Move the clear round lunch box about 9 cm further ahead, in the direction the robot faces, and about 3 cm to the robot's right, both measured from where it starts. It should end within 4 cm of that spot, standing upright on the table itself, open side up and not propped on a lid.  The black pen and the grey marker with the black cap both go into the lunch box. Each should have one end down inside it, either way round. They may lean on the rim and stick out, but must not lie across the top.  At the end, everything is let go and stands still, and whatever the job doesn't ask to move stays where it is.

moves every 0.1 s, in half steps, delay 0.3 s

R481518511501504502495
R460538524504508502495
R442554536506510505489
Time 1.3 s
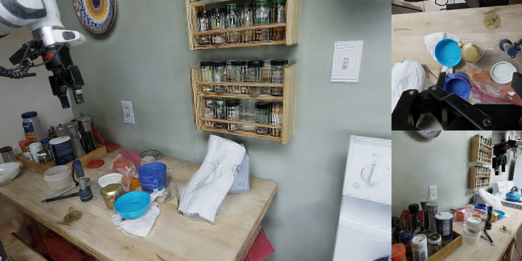C520 R407542431516597484422523558088e356468329

R432564542508512504493
R432564542508514504494
R433564543508514504493
R433562543509516506493
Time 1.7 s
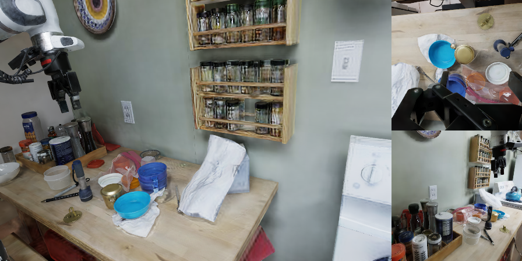C520 R400548434514598485423520561076e356467331

R434560542509516506493
R434562542509516506492
R433562543508516504493
R434562542508514504495
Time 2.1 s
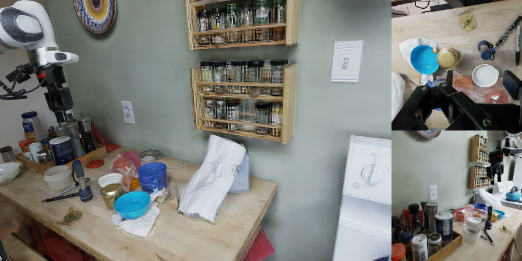C520 R391557440511599488426516566069e357466334

R432562542508514504493
R432562542507516507493
R432562542507516507494
R433562543507516507493
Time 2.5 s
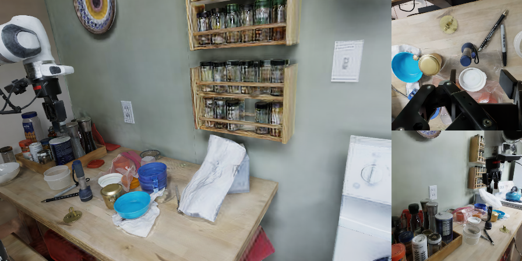C520 R381566446508599491430512571061e359465339

R431564545507516507493
R430562543507514507493
R433568541507516507492
R436570538507516507492
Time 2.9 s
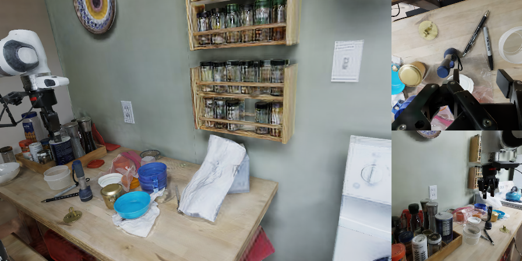C520 R372575452505600494435508575048e361464345

R443570534507516507495
R460554526505512506500
R474548519502508503492
R486544515503506500492
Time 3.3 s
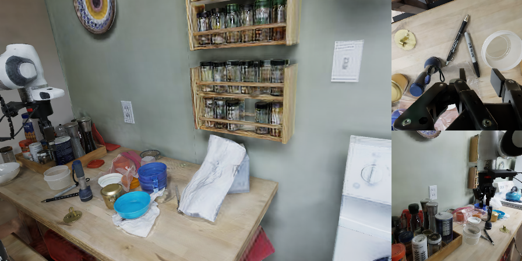C520 R362585457502600498439503579040e364464352

R492542513503504500493
R494540509
R499534508
R499528508503504498500
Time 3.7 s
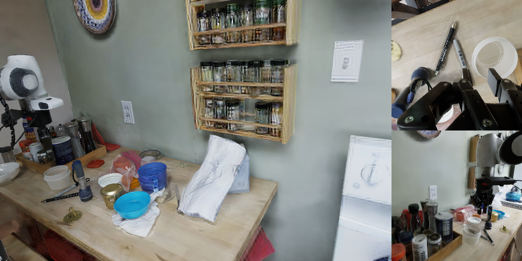C520 R358592459500600499441501581032e367464359

R500524507
R500522507
R502520506
R502518506
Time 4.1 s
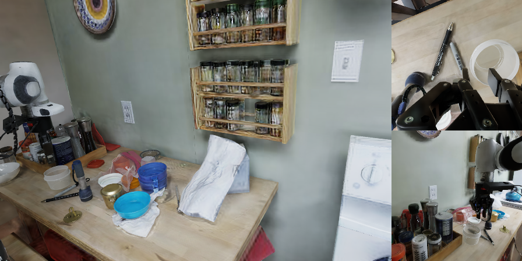C520 R357597460499600499442500581033e369465363

R505514506
R506508505
R506504505
R506502505
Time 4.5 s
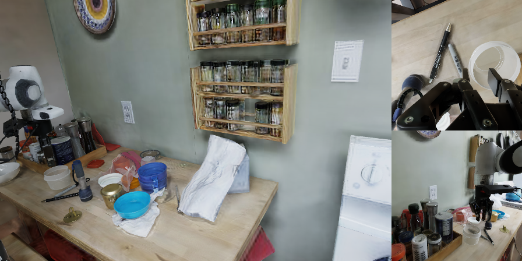C520 R357599460499600500442500582033e370465365

R506500505
R505500504
R505500504
hold
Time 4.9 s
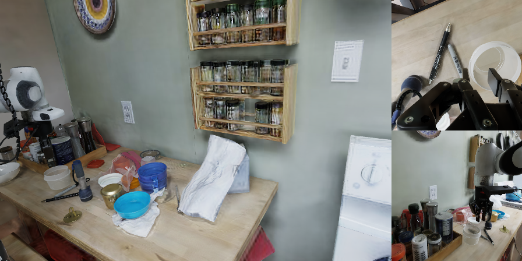C520 R357600460499600500442500582033e370465365

hold
hold
hold
hold
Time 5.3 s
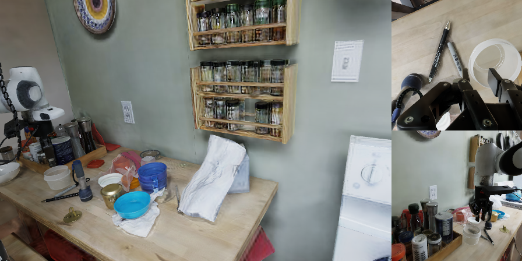C520 R357599461500600500443500582033e370465365

R500522500
R501544502
R502570503
R502590503
R501590504
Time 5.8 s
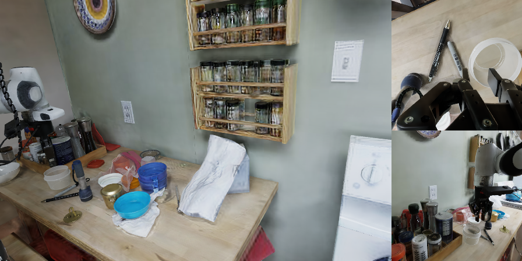C520 R358601461501600501443500582033e372466368

R502584506496502505500
R502566506
R501548509
R500526510498502501468
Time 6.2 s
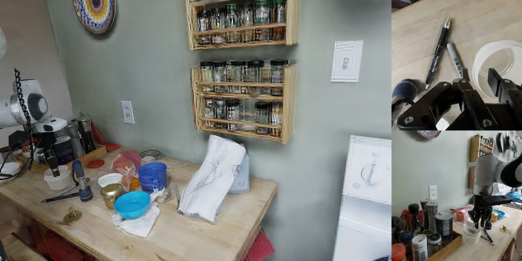C520 R358613461501600501443500582033e378468376

R498510511500500500468
R498502511500500500471
R499498508499500498480
R499498508499500498489
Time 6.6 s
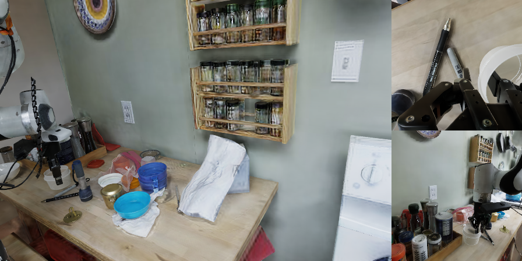C520 R359619461499600500443500582020e382471382

R499500506499500498494
R501500504499500498495
R502500503499500498495
hold
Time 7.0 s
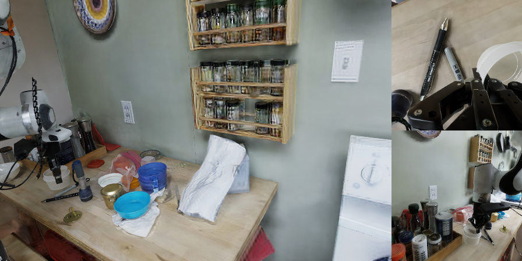C520 R358619462499600501443499582006e382471383

hold
hold
hold
R514484502
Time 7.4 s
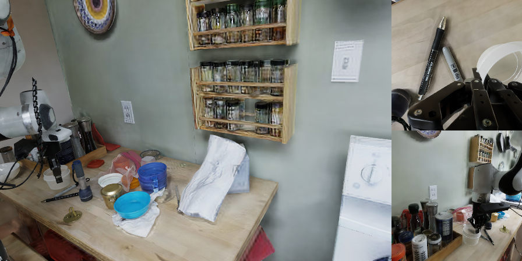C520 R358619462500600501443499582006e382471383

R524470510
R537460520
R546454526
R555460539
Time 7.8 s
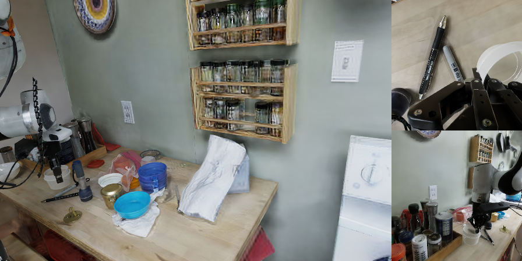C520 R359618463500600500444500583006e382471383

R554472545
R548482547
R538492542
R530500538498496504495
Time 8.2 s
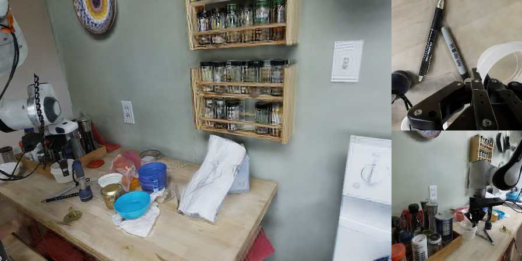C520 R366613469501600500445500583006e383471382

R523506532498496504495
R521506526498494504495
R519506523500494503495
R517502520500494503495
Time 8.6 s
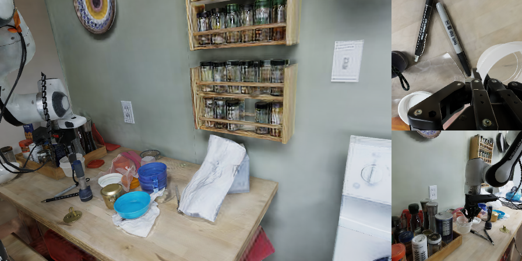C520 R371612474501600500445501584006e385472384

R516502518500494503495
R516500518500494503495
R514500517500494503495
R511500512
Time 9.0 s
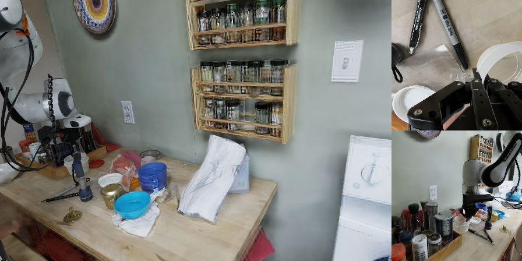C520 R373613477501600500445500584006e387474387

R507500507
R507500503
R506500501
R504498499
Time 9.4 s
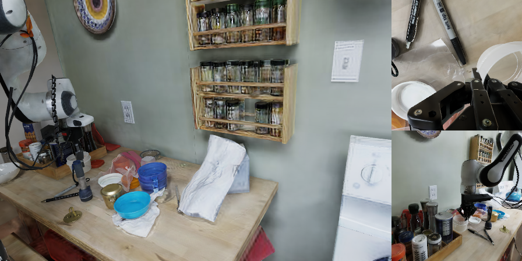C520 R374613479501600500445500584006e388474388

hold
hold
R494498499
R494500499
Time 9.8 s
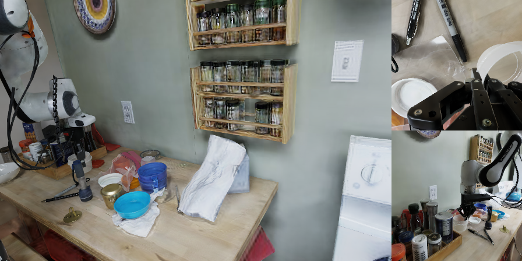C520 R376613479500600500443500582006e388475388

R496500498
hold
hold
hold
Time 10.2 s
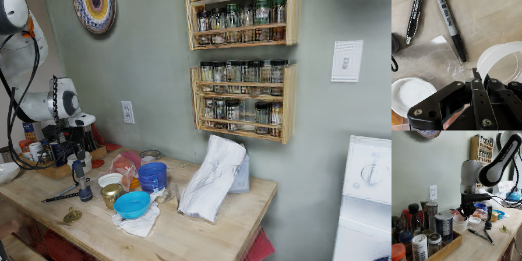C520 R375613479500600500443500582006e388475388

R499510498
R499516498
R500522500
R501522502
R504522505
R505522506
R505522511
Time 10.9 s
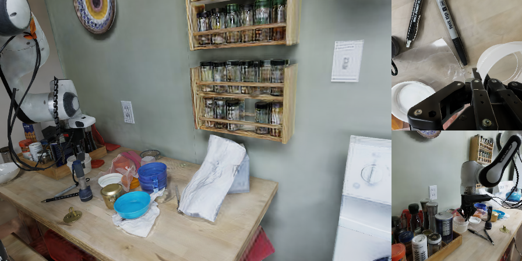C520 R374615478499600498443501582006e389475389

R505518514505500496495
R503512515506502495495
R503508515506502495495
R502506516508502497495
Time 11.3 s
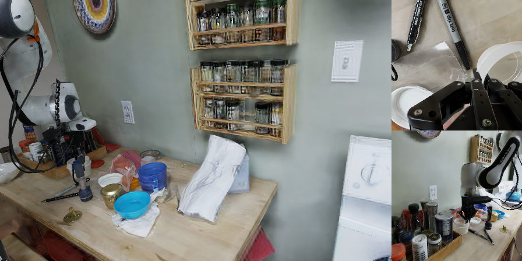C520 R375617477498600497443502582006e390476390

R501504514508502497495
R501504514508502497495
R501504509505502496495
R501504504
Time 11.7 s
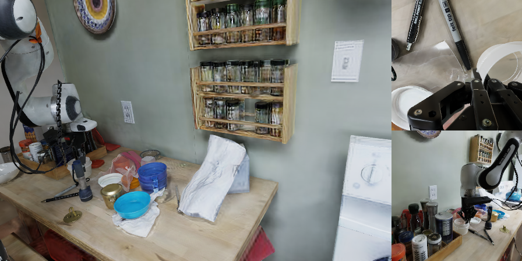C520 R375618478498600498443501582006e390477391

hold
hold
hold
hold
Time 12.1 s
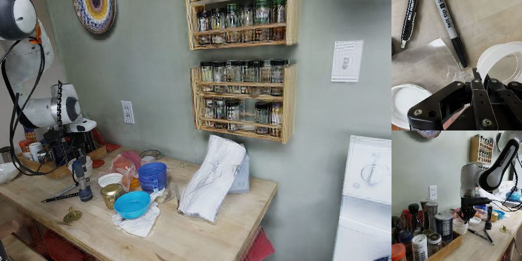C520 R375618479500600500443500582006e390477391

hold
R499500498500500500527
R499500498500500500527
R499500498500500500525
R499500498500500500516
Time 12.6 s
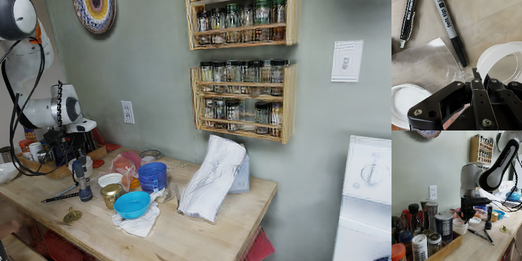C520 R375618480500600500443500582008e390477391

R499500498500500500507
hold
hold
hold
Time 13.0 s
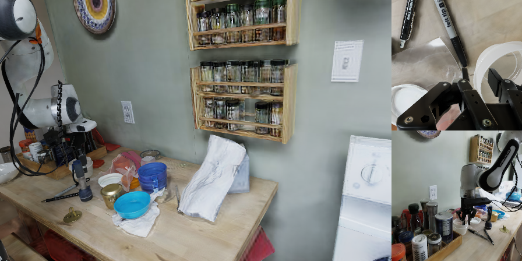C520 R375618480500600500443500582033e390477391

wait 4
R501470494
R501442492
R496406478502498499500
R495380462
R487402431505484489500
R478436408510474483500
R483470411507476483500
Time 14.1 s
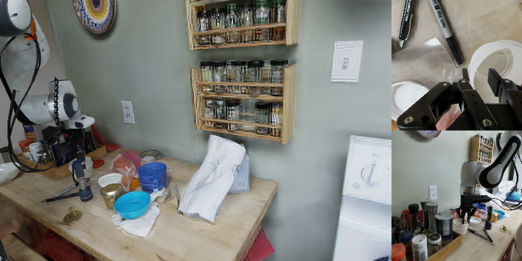C520 R373611480499600502444498583033e386474386

R479492409512474482500
R479502412516472481500
R482502427516474484500
R484510430516472481500
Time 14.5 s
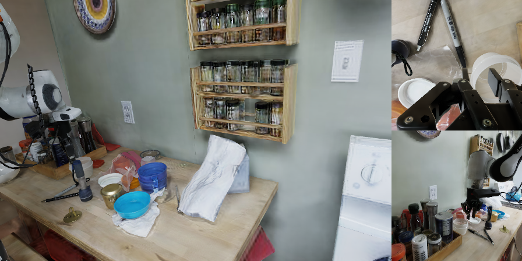C520 R368604470506600507436498577033e378467374

R491514443518472480500
R493516453516476481500
R499522468514482485500
R509522486511486487500
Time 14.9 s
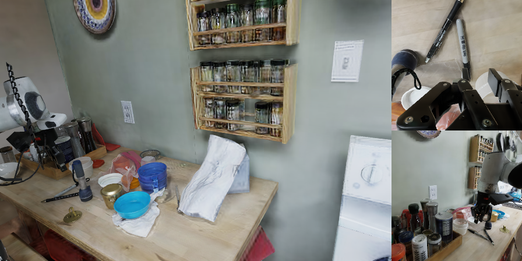C520 R364607461512598517425498566033e372465367

R514522499509490491500
R511522505506492495500
R506522508506494498500
R503522510504496499500
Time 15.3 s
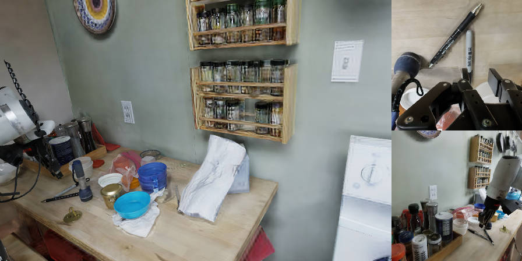C520 R363610456518595524419500559033e371465366

R501520514504496499500
R500518517504496499500
R502512520
R505506521
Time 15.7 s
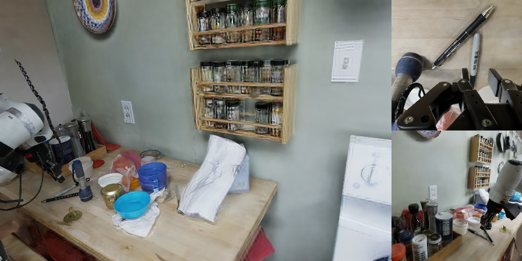C520 R364614455519594527417500556033e374466369

R508500521
R510498520
R511498519
R513498518
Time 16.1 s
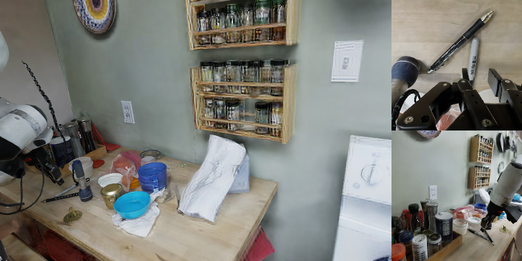C520 R363615455518594529416499554033e377467372

R511500515
R509500509
R505502504
hold
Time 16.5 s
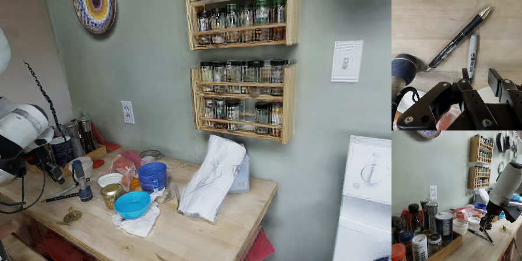C520 R364615457518594529416499555033e377467372

hold
hold
hold
hold
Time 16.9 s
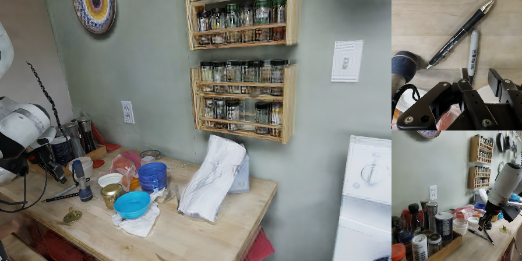C520 R364615457518594529417499555033e378467374

R502514503
R505530506
R503530508
R501536509
R501538512
R500536510
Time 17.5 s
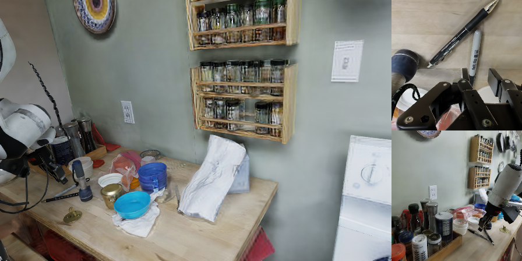C520 R365617458520593530416501554033e380468376

R499534508
R497528507
R496526505
R495524504
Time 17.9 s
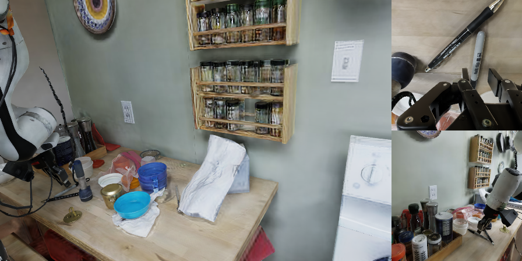C520 R366621459519594529416500554033e385470381

R495524504
R494522502
R494516502
R494512499
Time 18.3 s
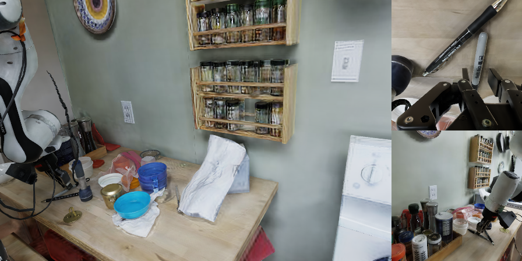C520 R367624460519594529416500554033e388473384

R494508499
R496506498
R495504496
R495504496
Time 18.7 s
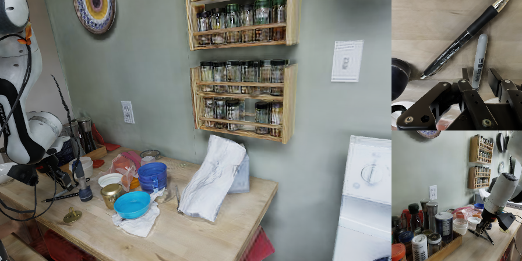C520 R367626460519594529416500554033e390474386

R495504496
R496502498
hold
hold
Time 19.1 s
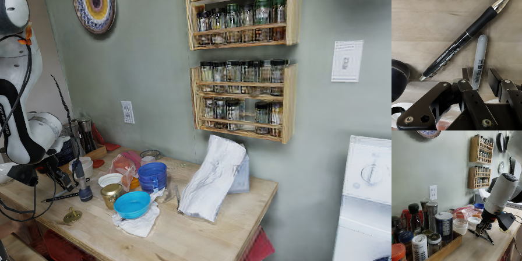C520 R366626460519594529416500555033e389474387

hold
hold
hold
hold
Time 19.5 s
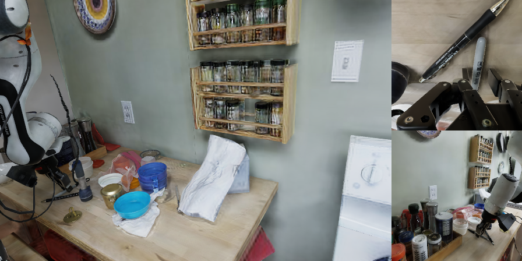C520 R366627460519594529417500555033e389474387

R500498500500498500467
R500498500500498500467
R500500500500498500470
R500500500500498500480
R500500500500500500489
R500500500498500501489
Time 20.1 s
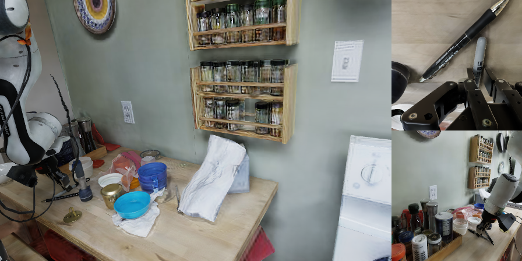C520 R366627460519594529416500555011e389474387

R500500500498500501489
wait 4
R486492481
R475486462
R466472446
R463460435
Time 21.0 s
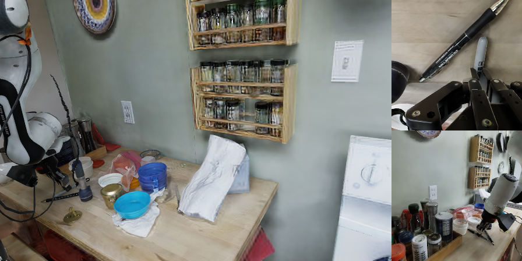C520 R366626460519594529417500555011e388474386

R474432447492504506490
R488408462484508512490
R499390478475510520490e367448342
R508376487470514527490e377456340
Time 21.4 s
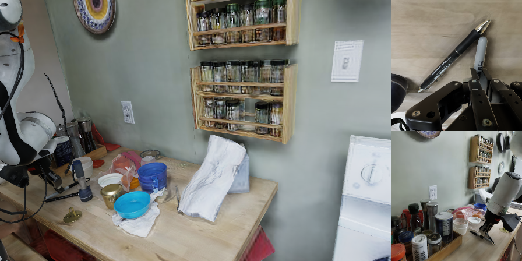C520 R359624454515596525417498556011e385471382

R512370496464516536490e401466359
R506362501457518543490e426474383
R495362511451518552490e456482421
R480360524447518560490e488490462
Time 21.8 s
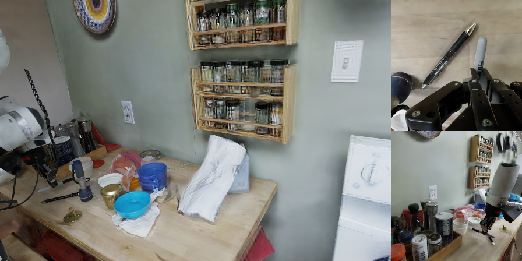C520 R359616455511598517420499560011e376467373

R464368546446518569490
R459384566450516568490
R474418583453514558490
R489458587455512547490
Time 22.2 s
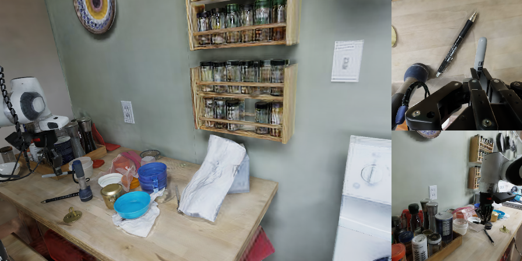C520 R363602457495600496428499570011e373465367

R491490563463508534490
R496498562465508530490
R497496554468508528490
R497486551470508524490
